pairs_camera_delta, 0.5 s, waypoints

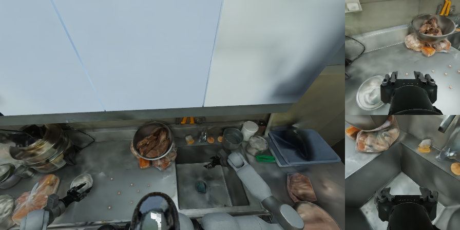R 275 376 1199, -43 30 85, 68 -52 52, 89. L -539 452 962, 27 -12 95, 93 27 -23, 51. Camera 1569, -1 -68 -73

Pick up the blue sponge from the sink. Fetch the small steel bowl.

R: position x=-2 y=+52 z=-4 rotation rx=-6.3 ry=+19.9 rz=+24.0 grip=-1 | L: position x=-89 y=+57 z=+22 rotation rx=-4.2 ry=+5.9 rz=+23.9 grip=-1
